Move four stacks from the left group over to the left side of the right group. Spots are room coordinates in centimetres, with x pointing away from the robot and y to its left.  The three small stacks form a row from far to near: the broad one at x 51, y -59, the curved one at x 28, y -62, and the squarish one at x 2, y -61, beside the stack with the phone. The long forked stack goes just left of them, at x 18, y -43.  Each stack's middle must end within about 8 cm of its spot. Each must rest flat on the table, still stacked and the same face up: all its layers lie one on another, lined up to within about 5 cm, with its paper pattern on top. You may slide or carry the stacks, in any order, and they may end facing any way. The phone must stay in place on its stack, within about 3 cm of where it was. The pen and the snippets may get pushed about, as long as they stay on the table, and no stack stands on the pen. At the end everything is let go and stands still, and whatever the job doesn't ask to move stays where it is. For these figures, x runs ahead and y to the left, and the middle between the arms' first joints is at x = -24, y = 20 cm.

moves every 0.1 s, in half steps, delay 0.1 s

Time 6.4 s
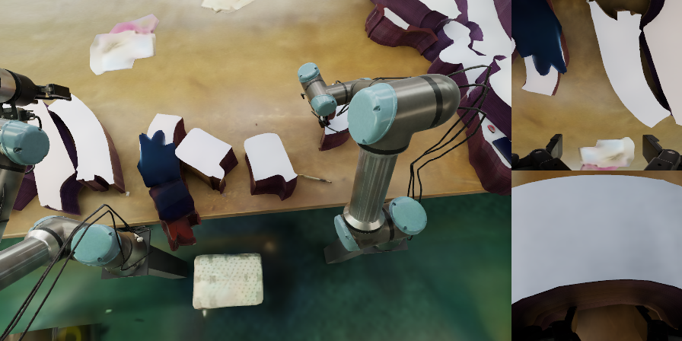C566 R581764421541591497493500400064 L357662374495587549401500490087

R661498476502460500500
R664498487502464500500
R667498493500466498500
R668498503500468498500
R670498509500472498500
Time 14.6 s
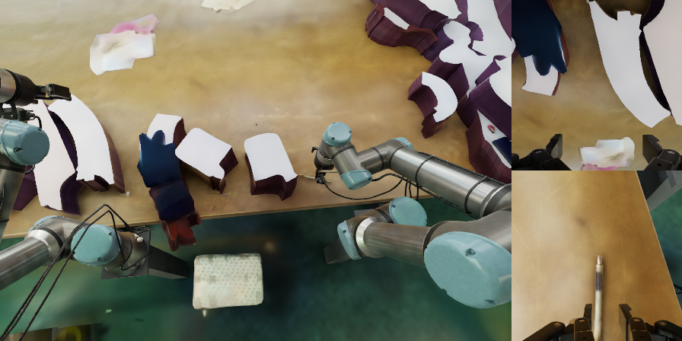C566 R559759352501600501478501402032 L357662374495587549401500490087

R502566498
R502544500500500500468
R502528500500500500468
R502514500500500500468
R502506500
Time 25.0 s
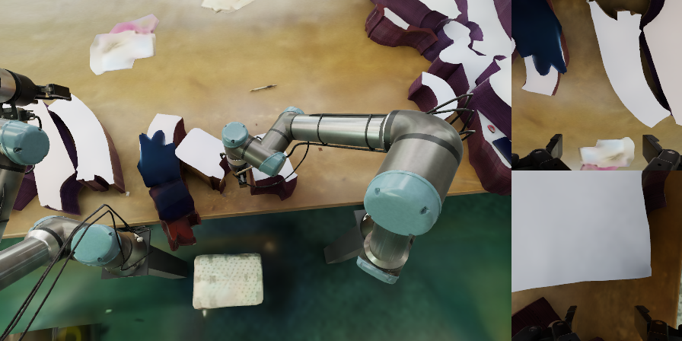C566 R486753350501600500518500402064 L357662374495587549401500490087

R547528508504500476500
R555512509504496476500
R559502509504490480500
R561498510503482486500
R564498508503476492500
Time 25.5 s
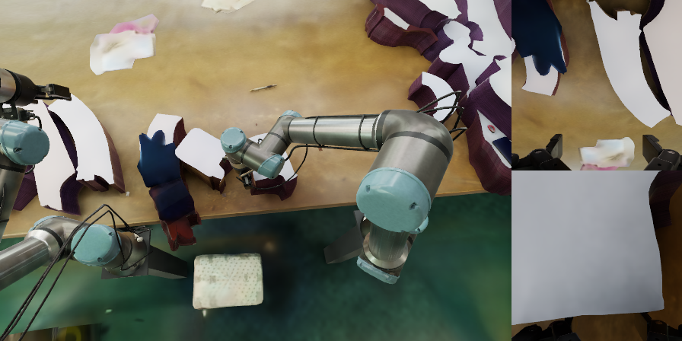C566 R492757351511599502520500402064 L357662374495587549401500490087

R569498510502472496500
R573500515500470498500
R580500521500468498500
R590500528500466500500
R603500541500468500500
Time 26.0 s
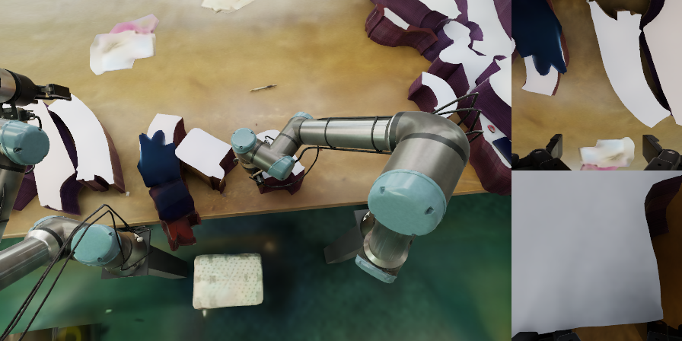C566 R504756353513599505535500406064 L357662374495587549401500490087

R614498554500468500500
R626498572500472500500
R633500586500476500500
R635500603502482500500
R636500613502486500500
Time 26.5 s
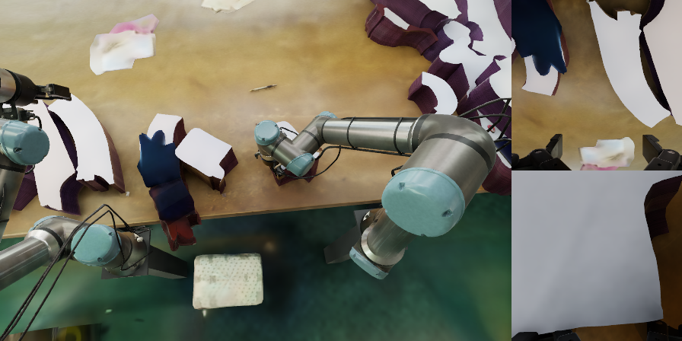C566 R519756362512599507548500412064 L357662374495587549401500490087

R634500623502490498500
R631500628500492498500
R627498632500494498500
R624498636
R622498638500494500500
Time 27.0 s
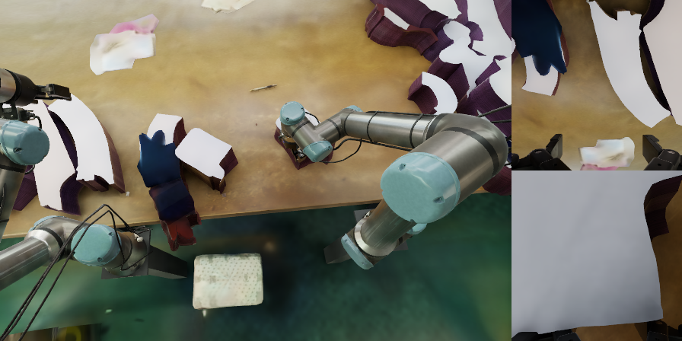C566 R541756382512599508553500415064 L357662374495587549401500490087

R620500639
R618500643500494500500
R615500645500494500500
R613500647500494500500
R613500647500494500500
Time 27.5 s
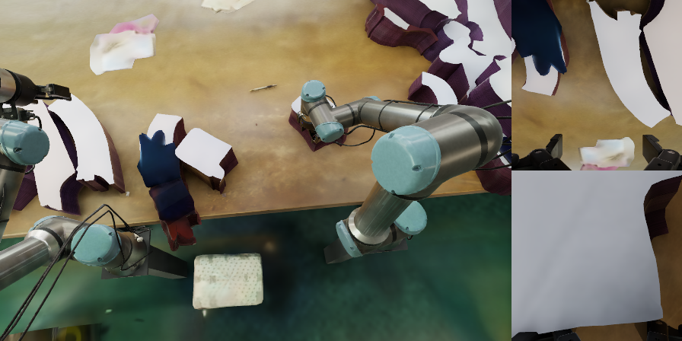C566 R558756403512599508555500417064 L357662374495587549401500490087

R611500647
R611500649
R611500649502502500500
R609500650502506500500
R607500648500510500500
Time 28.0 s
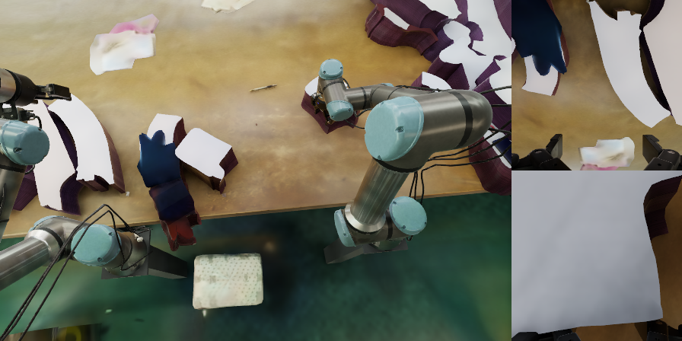C566 R573756423512599508556500417064 L357662374495587549401500490087

R607500648500514500500
R605500648500520500500
R603500646500524500500
R601500644500528500500
R600500642500532500500
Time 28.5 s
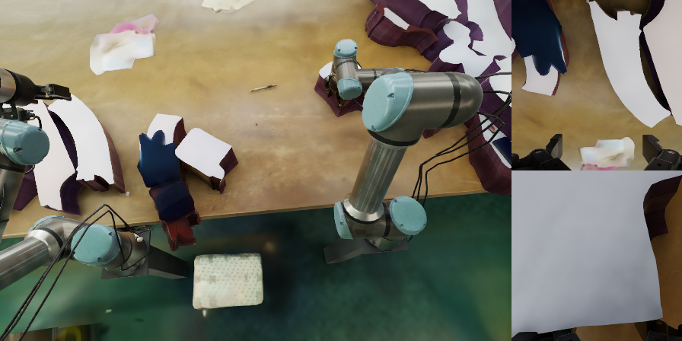C566 R589756447512599507548500413064 L357662374495587549401500490087

R602500638500536500500
R602500636500538500500
R607500630500538500500
R611500627500538500500
R620500621500534500500
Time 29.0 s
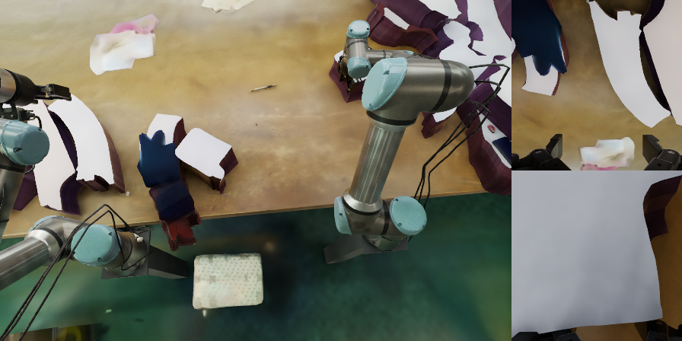C566 R604756467513599505532500405064 L357662374495587549401500490087

R628500616500532500500
R641500603500522500500
R650500592500512498500
R656500568500494498500
R658500548500480498500
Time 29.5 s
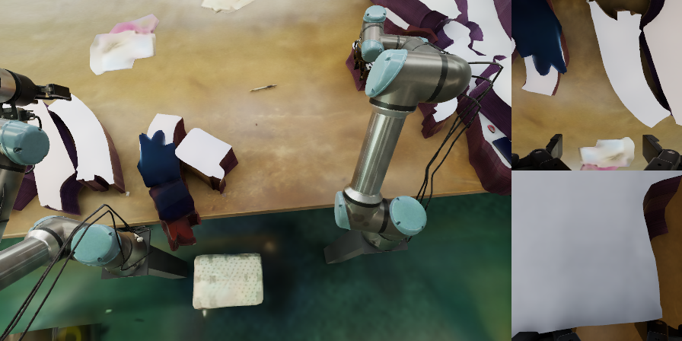C566 R624756483514599503520500402064 L357662374495587549401500490087

R654500526500464500500
R648500509500454500500
R635500498500448500500
R623500489500444500500
R598502485500452500500
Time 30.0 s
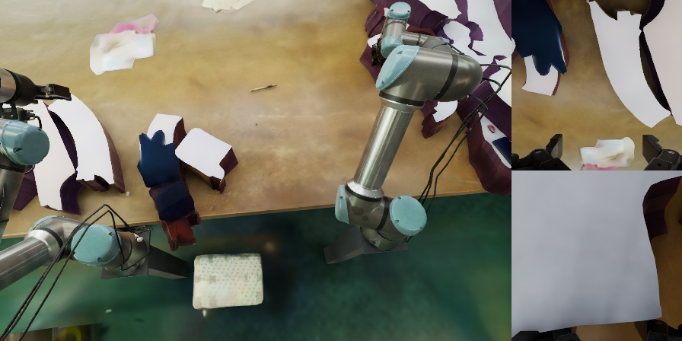C566 R646756486513599506540500408064 L357662374495587549401500490087

R578500485500460500500
R553498489500472500500
R533498493500482500500
R518498496500490500500
R510498499
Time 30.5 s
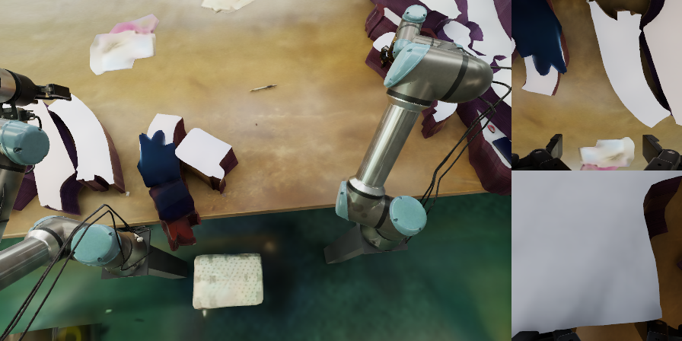C566 R655757484511599507554500416064 L357662374495587549401500490087

R506498501
R504498500
hold
hold
hold
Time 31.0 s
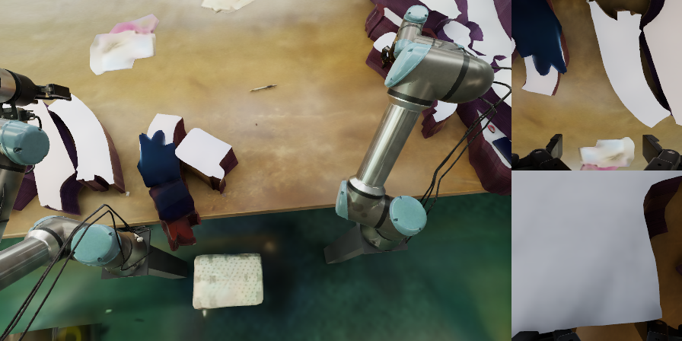C566 R656756484511599508556500417064 L357662374495587549401500490087

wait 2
R490490495
R479482488
R477446486
R475414484
R453382468
R430358454500496502500
R386382425500494502500
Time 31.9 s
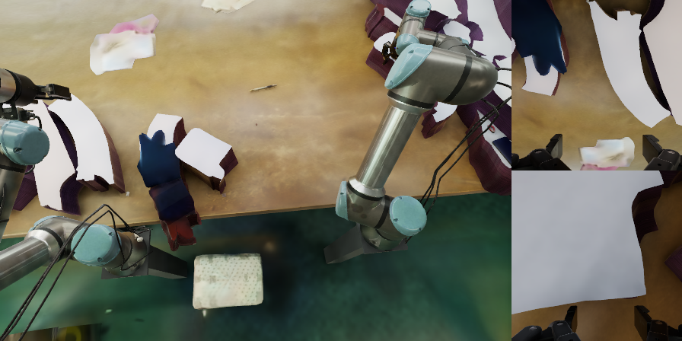C566 R652745481512599508556500417064 L357662374495587549401500490087

R351414398498492502500
R320450379498490504500
R303474366496488504500
R296488359496488504494
R292494357496486504494
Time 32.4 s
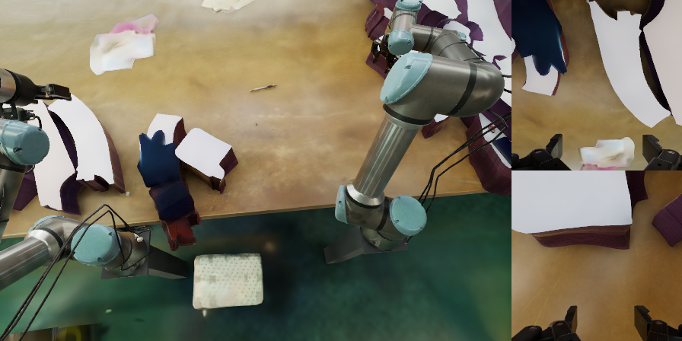C566 R631734468510599508559501419064 L357662374495587549401500490087

R290498357498486504492
R290498355498486504490
R290500355498488504495
R290500355496488504500
R290500355496488504500
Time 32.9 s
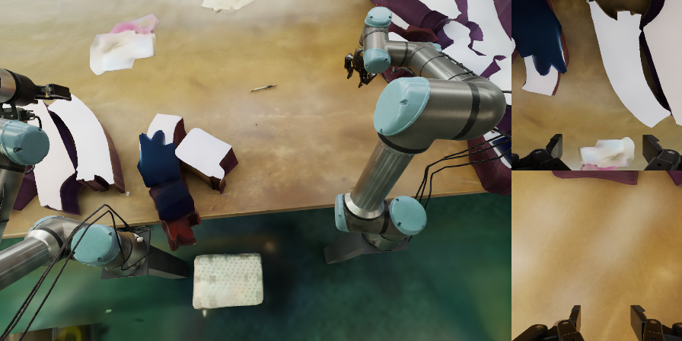C566 R597732445508599508565501424055 L357662374495587549401500490087

R290500355496488504500
R292498353496486504500
R292498353496486504500
R292498353496486502495
R292498353496486502495
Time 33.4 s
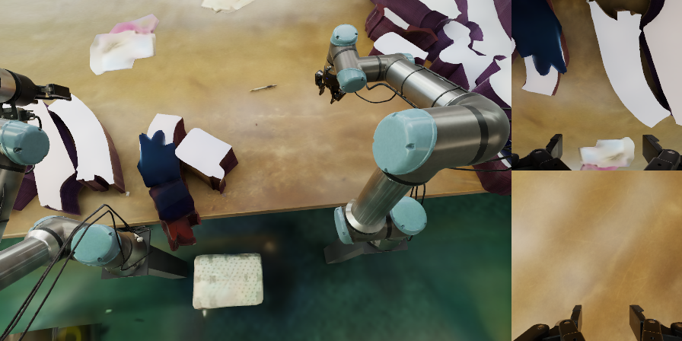C566 R568732426506600507569501428055 L357662374495587549401500490087

R293498351496488502493
R293500351496488502490
R293500351496488504495
R293500351496488504500
R292498353496486504500
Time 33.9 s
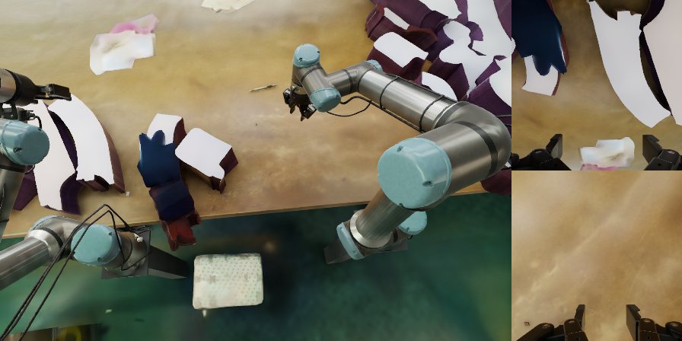C566 R534731403504600505574501433045 L357662374495587549401500490087

R292498353496486502500
R292498353496486502500
R292498353496488502500
R292498353496488502495
R292500353496488502495
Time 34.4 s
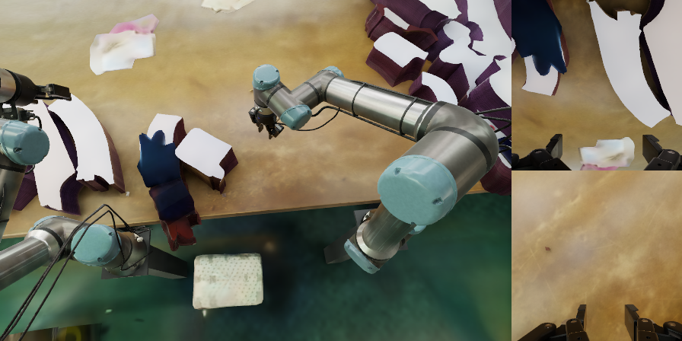C566 R503730382502600504579501438045 L357662374495587549401500490087

R292502353496488502494
R293504351496486502490
R294512353496486502500
R298520355496486502500
R319530369496488502500
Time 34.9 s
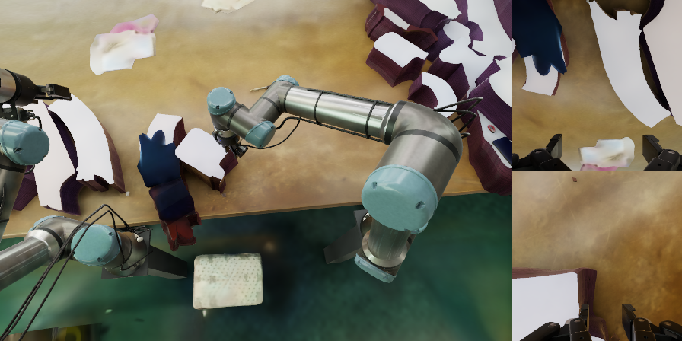C566 R471730361500600503583501444036 L357662374495587549401500490087

R338538381496490500500
R372538406496492500500
R402536425496494500500
R436528450
R463520469
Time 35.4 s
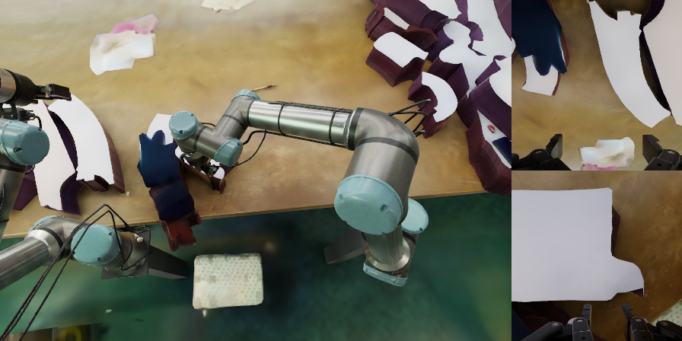C566 R451734346499600501585501447035 L357662374495587549401500490087

R480514480
R491510489
R497508492
R499506494
R500504496
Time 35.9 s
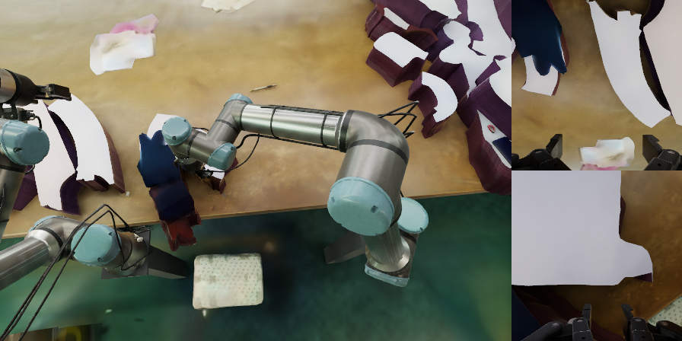C566 R448736344500600500585501448035 L357662374495587549401500490087

hold
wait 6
R498514502
R494528501500502500500
R490558501
R488586501500504500500
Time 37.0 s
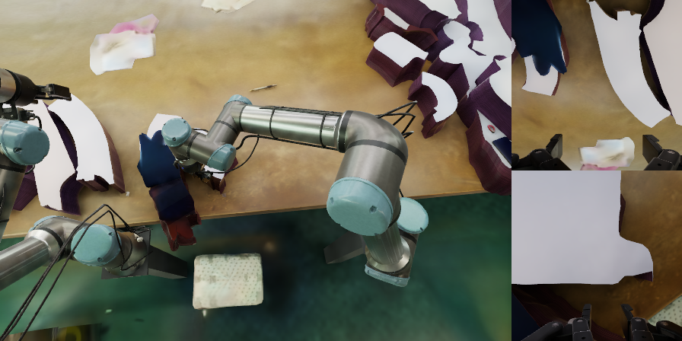C566 R448738344500600500585500448035 L357662374495587549401500490087

R490606499
R494616499
R496604504502502498500
R497588508504500496500
R498560520509500495500
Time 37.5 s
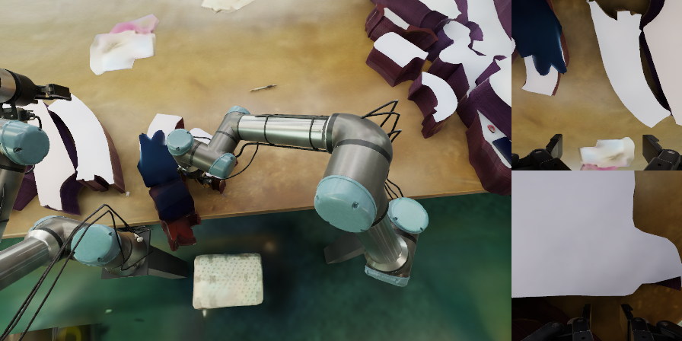C566 R447752344500600501584500446035 L357662374495587549401500490087

R497536530513500491500
R499518538515500491500
R498506544515500489500
R506502549513498493500
R513500553509496495500
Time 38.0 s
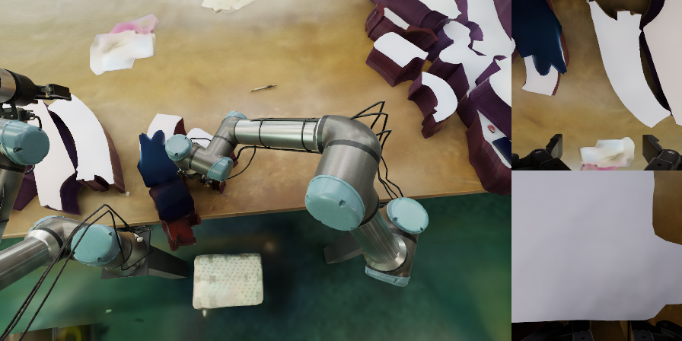C566 R447756350504600507584500446035 L357662374495587549401500490087

R522500562504494496500
R530500573502492498500
R535500579502492498500
R539500584500490500500
R537500580500492500500
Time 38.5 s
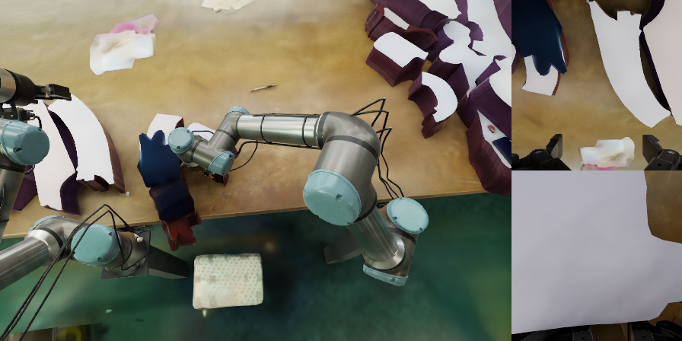C566 R450757358505599509586500449035 L357662374495587549401500490087

R534500571500492500500
R514500543
R498500518
R475500506500496500514
R458500502500498500514
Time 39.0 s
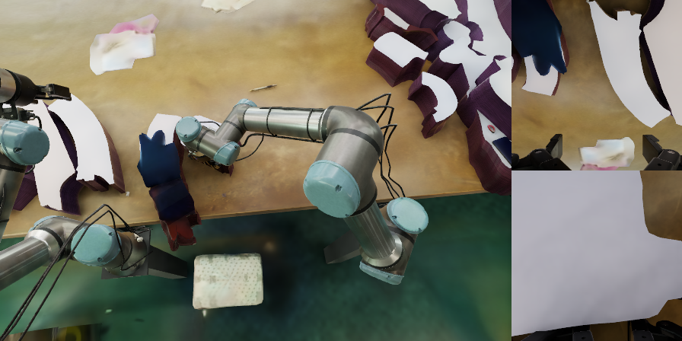C566 R454756367505599509588500452035 L357662374495587549401500490087

R447500509500498500532
R440502515500496500532
R446502519500498500529
R452502520500498500526
R467502515500498500514
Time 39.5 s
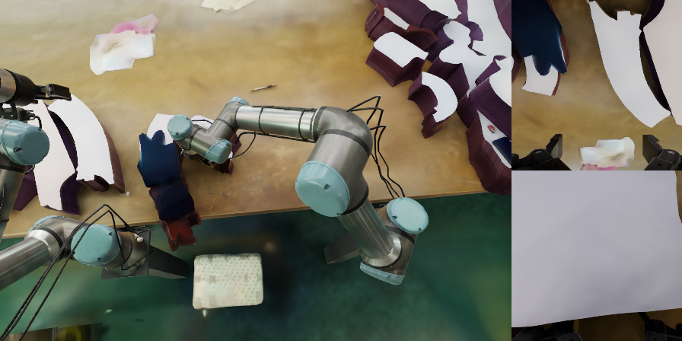C566 R446756369505599509588500453067 L357662374495587549401500490087

R477502508500498500508
R488502505
R492502501
R496502500
R496502500
